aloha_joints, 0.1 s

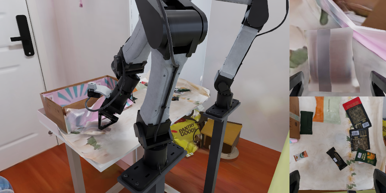R joints 25 73 81 -77 11 23, 254 -146 243, 41 -1 -91, 0 -100 1, 97. L joints -23 71 32 -33 -27 -55, 240 215 47, 42 32 -85, 60 -80 0, 87. Camera -276 573 401, 62 -68 -40, -74 -67 -1
[-0.394, 1.234, 0.553, -0.583, -0.473, -0.955, 0.88, 0.438, 1.275, 1.422, -1.337, 0.187, 0.403, 0.99]

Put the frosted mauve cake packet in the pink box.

[-0.382, 1.265, 0.535, -0.546, -0.468, -0.943, 0.88, 0.438, 1.275, 1.422, -1.337, 0.187, 0.403, 0.99]
